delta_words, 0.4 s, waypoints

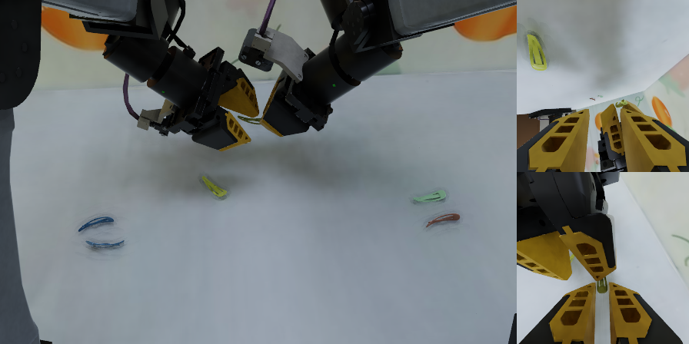R 16 454 490, -64 75 15, 23 1 97, 12. L -16 451 471, 72 69 -1, 23 -23 95, 35. Camera 530, 0 76 65, 100 0 0

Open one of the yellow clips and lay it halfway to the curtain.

R right 1 down 1 near 1 tipaway 0 close 12 L right 7 down 11 away 3 tipaway 1 open 1
